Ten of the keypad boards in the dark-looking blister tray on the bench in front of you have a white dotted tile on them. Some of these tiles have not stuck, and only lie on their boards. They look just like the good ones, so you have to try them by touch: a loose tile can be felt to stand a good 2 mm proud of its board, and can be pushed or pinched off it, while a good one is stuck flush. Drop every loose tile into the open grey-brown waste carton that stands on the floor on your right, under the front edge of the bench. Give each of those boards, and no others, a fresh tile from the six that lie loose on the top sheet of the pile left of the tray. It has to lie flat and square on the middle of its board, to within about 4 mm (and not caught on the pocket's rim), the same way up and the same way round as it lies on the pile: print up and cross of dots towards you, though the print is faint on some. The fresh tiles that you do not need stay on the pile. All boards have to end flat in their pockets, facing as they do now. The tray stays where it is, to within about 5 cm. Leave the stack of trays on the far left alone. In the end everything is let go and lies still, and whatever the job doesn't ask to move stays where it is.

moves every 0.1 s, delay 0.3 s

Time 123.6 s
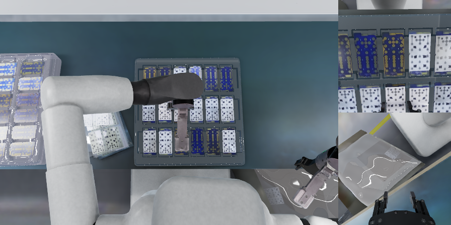C580 R607767246500598483419510558049e642656203 L510778298499600500400499498049e444670282

R477499526503488501500 L483489499
R476499526504488501500 L482491499500499500500
R475499526503488501500 L480493499e485488496
R476499524503489501500 L480493499e485488496
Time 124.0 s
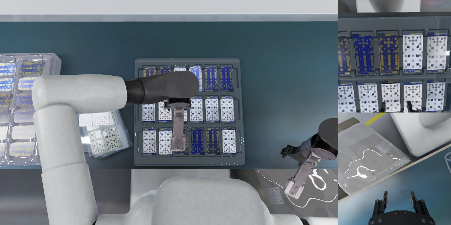C580 R598766257501599487411507544049e643661215 L506774298500600500400500498049e439667281

R475499523503489501500 L480495499
R472499521503488501500 L479498499
R472499520503488501500e492517526 L479499499500499500500
R471500517503488500500e490517526 L479499498
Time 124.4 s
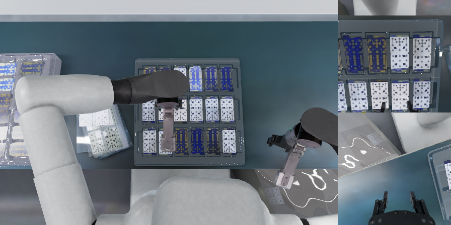C580 R587766266501600491405504530049e641666226 L498771298500600501400500497049e433663279

R468502514503488501500 L479500498
R468502512503489501500 L479501498
R469502510502490500500 L479501499500499500500
R466502508502490500500 L479501498
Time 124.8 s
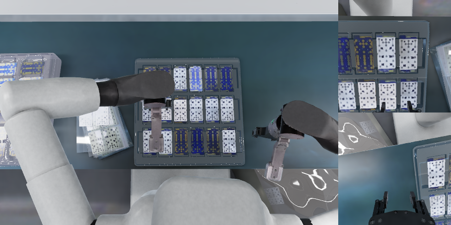C580 R574766274501600496401501513049e637672238 L489771297500600501400500497049e426661276

R467502507503491501500 L480501498
R467502503501495500500e480502530 L480500498
R466503500e477500533 L479500499499499500500
R468502502 L479501499
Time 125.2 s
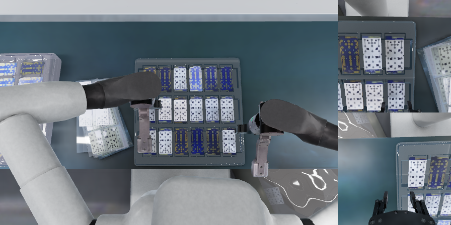C580 R562767277500600500400500501049e631676248 L482771297500600501400500496049e420660273

R468503499 L479501499e482504487
R467504496 L479501498e481505486
R467504495e471497527 L481501497500498500500
R466503495e469492528 L481501497
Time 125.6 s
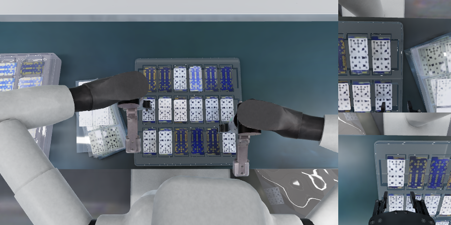C580 R547768277500600500400500499049e620678261 L472771297499600500400499496049e414659269

R468503498 L480501497
R468503497 L480501498
R468504495e466497520 L480501498
R465505495e462494520 L479501498e484505483
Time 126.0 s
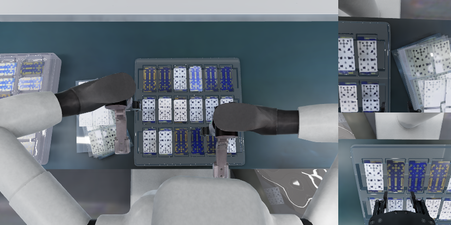C580 R532769275500600500400500499049e608679271 L464772296499600500400499494049e408660263

R469505499 L480501498500499499500e485506483
R469506497 L481503497
R468506495e463496512 L480504498
R469506495e463491511 L481504498
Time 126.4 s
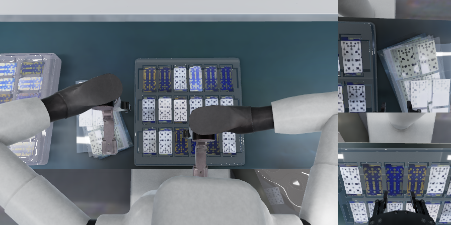C580 R519771273500600500400500498049e594679278 L455772295500600501400500494049e402660258

R483504502 L488502499500499501500
R487504500 L490502500
R486505499e480492505 L490503500e494506492
R486506497e479489505 L490503499500499500500e494506491
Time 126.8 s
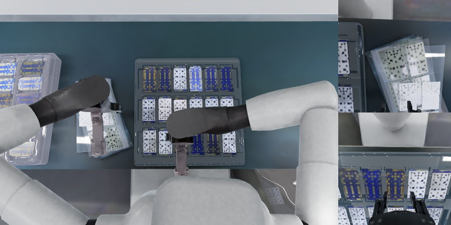C580 R507773271500600499400500498049e581679281 L449773295500600500400500493049e399661253

R491504502 L493503498
R493503501 L495502500
R494503500 L496502499
R494503499e490495501 L496502499
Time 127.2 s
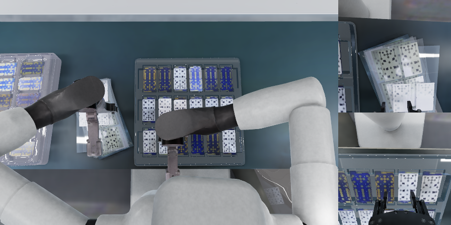C580 R501775270500600499400500498049e574677282 L445774295499600500400500492049e397662251

R494503499e489494502 L495503498
R495503502 L495503498
R496503501 L496502498
R498502500 L498502499
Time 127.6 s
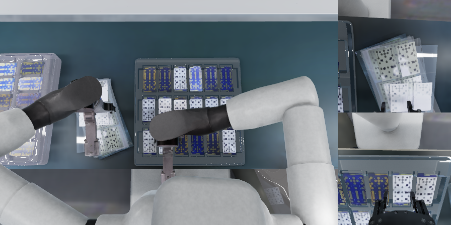C580 R498776270500600499400500498049e570677282 L443774295500600501400500492049e397662250

L499502499
L499501499
R502501500 L500501498
hold
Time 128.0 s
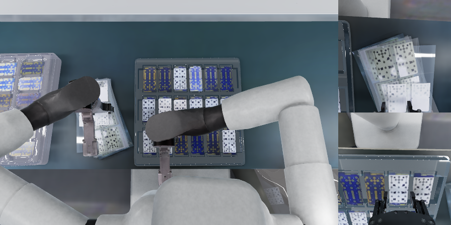C580 R497776270500600500400500498049e568676282 L442775295500600501400500492049e396662250

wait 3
R500503500
R500506499
R500507499
R500506499
R499505500
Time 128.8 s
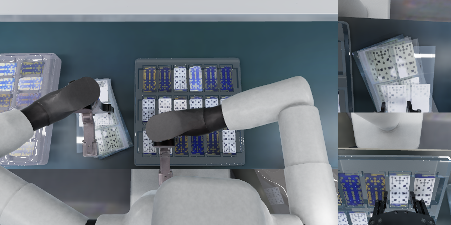C580 R497778270501600500400501498049e568677282 L442775294500600500400500492049e396662250

R499504500
R499502500
hold
hold
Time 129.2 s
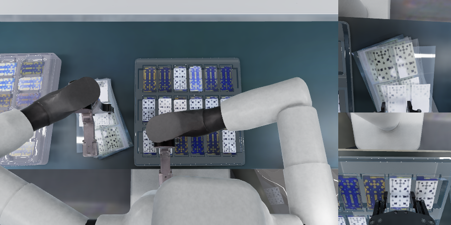C580 R497780270501600500400501498049e567678282 L442775294500600500400500492049e396662250

hold
R500500500500499501494
R500500500500499501494
R501500500500500500490
R501500500500500500492
R501500500500500500495
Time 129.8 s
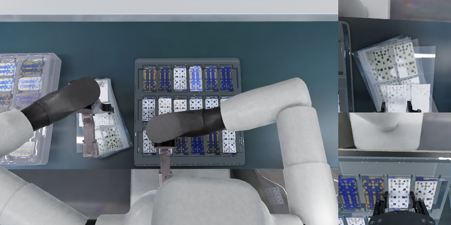C580 R497780270500600500400500497045e567678282 L442775294500600500400500492049e396662250

hold
hold
hold
R500495500500500500510
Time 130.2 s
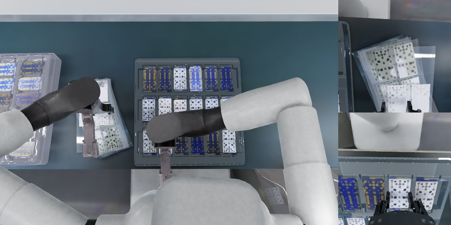C580 R497780270500600500400500497039e567678282 L442775294500600500400500492049e396662250

R500489500500500500510
R486490502501500500507
R475495503
R476497501
R481500500
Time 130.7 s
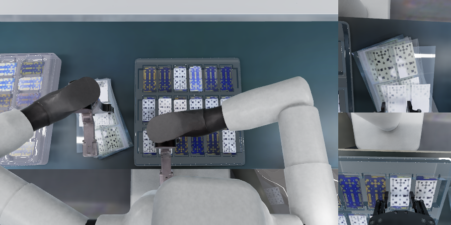C580 R496778270501600500400501497047e566677282 L442775294500600500400500492049e396662250

R483502501
R484502500
R487501499
R489501499
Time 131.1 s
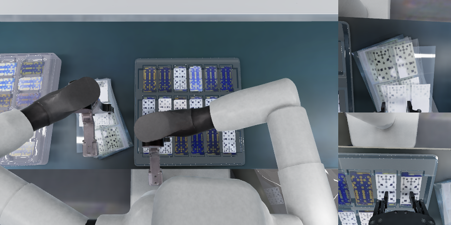C580 R488778271500600501400500497047e560678281 L442775294500600500400500492049e396662250

R491501499
R493501499
R495503499
R497505499
